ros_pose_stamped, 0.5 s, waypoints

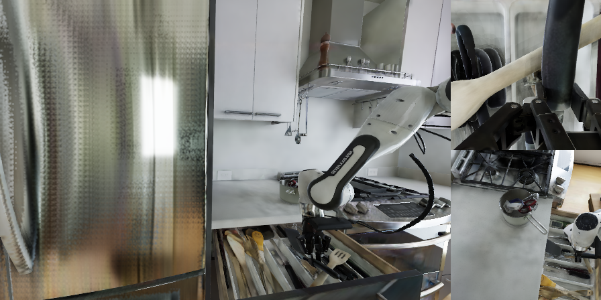R 336 204 -85, -21 6 -98, 19 98 2, 30. Camera -57 720 380, 94 -34 -9, -33 -94 3
pose: {position: {x: 0.3357, y: 0.2040, z: -0.0854}, orientation: {x: -0.092, y: -0.990, z: -0.019, w: 0.109}}
gripper: {position: 0.0298}

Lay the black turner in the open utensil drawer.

pose: {position: {x: 0.3406, y: 0.2027, z: -0.0950}, orientation: {x: -0.087, y: -0.990, z: -0.006, w: 0.107}}
gripper: {position: 0.0502}
